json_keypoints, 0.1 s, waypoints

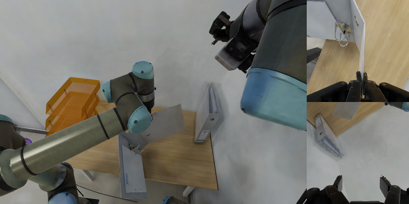R 342 -226 797, 74 -6 -67, 42 82 39, 69. L 398 -3 378, 8 -5 -100, 93 36 6, 4. Camera -62 -56 986, 69 4 -73, 10 -99 4
{"right": {"points": [252.9, -218.7, 877.4, 323.0, -262.5, 779.6, 360.7, -189.4, 814.7]}, "left": {"points": [388.7, 2.6, 497.4, 409.8, 1.0, 378.6, 387.2, -7.7, 377.2]}}

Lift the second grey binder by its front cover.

{"right": {"points": [253.3, -218.6, 878.2, 323.2, -262.4, 780.2, 360.7, -189.5, 814.9]}, "left": {"points": [400.1, 5.9, 493.7, 416.0, 12.7, 374.5, 398.8, 2.5, 373.3]}}
